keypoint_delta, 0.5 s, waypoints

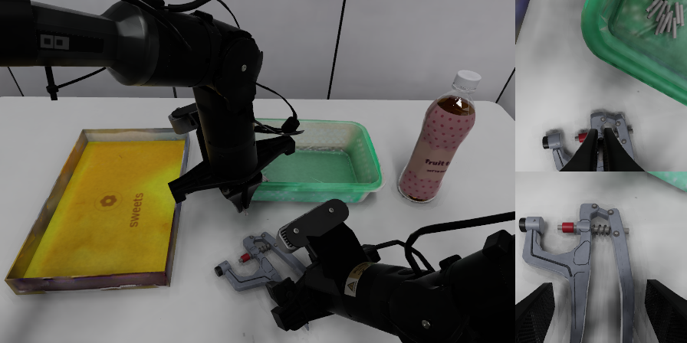R 55 409 239, -40 73 56, 81 0 58, 67. L -21 359 325, 7 99 10, 88 -11 46, 3. Camera 445, 1 68 73, 100 -1 0

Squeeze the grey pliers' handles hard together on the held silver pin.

R501498493550498540463498473 L504492563511493521519495526
